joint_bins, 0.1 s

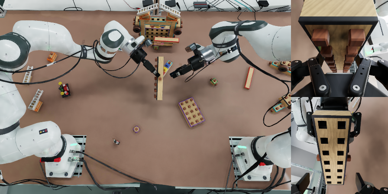R joints 21 21 5 -125 80 104 -82, 357 -68 203, -42 87 -26, 50 -1 -87, 88. L joints 22 58 -66 -109 -23 127 45, 362 3 206, -62 -70 -35, -49 0 87, 64. Camera -49 58 1044, 33 1 -95, 1 -100 -1

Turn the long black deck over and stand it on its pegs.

127 128 129 128 128 128 128 252 128 128 128 128 128 127 127 70
